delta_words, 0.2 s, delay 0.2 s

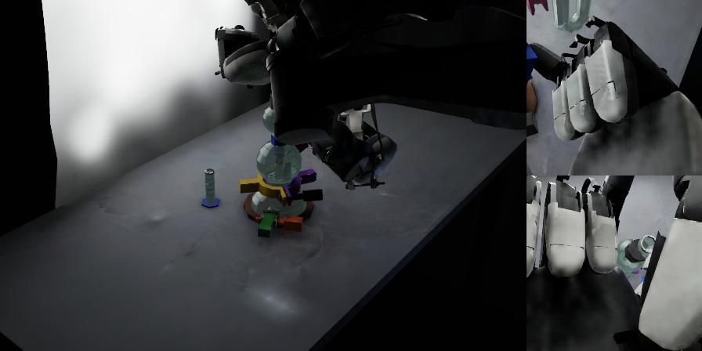R -24 357 1107, 10 0 99, 61 -79 -6, 31, tips 43 102 69, 46 45 74, 27 74 5, 40 74 -9, 51 73 -27. L 117 590 1116, -65 52 56, 76 46 46, 15, tips 36 -93 67, 35 -51 69, 12 -75 5, 24 -76 -10, 38 -77 -26. Camera 737, 0 51 86, 100 0 0

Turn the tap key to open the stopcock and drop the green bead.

R right 0 tipaway 0 open 4t500499500i500501500r500500500 L right 2 away 1 tipnear 8 tipleft 13 close 15t500500500l500500500
